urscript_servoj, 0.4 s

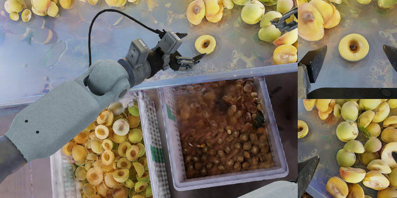R joints -57 -47 7 127 125 -18 -1, 424 -337 542, 55 14 -82, 24 -97 0, 101. L joints 136 60 -81 -100 -91 5 12, 492 -112 454, 20 -76 -61, -97 -24 -1, 82. Camera 135 -67 1249, 32 17 -93, -39 -88 -29
servoj([-1.0026, -0.8213, 0.1153, 2.2225, 2.1812, -0.3114, -0.0246]) # right
rq_move(0) # right
servoj([2.3665, 1.0528, -1.4111, -1.7376, -1.5965, 0.0952, 0.2050]) # left
rq_move(49) # left

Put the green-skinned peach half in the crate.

servoj([2.4715, 1.1481, -1.4177, -1.6476, -1.5987, 0.0525, 0.1574]) # left
rq_move(72) # left
